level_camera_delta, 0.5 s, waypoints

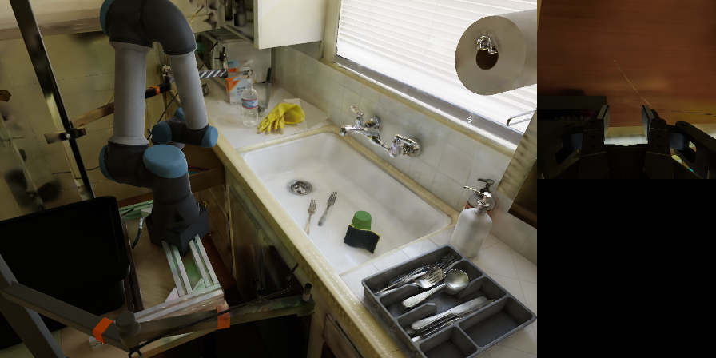R -438 840 1208, -43 90 -8, -43 -13 89, 36. Camera 942, 0 58 81, 100 0 0

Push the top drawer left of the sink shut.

R499505500500497498499
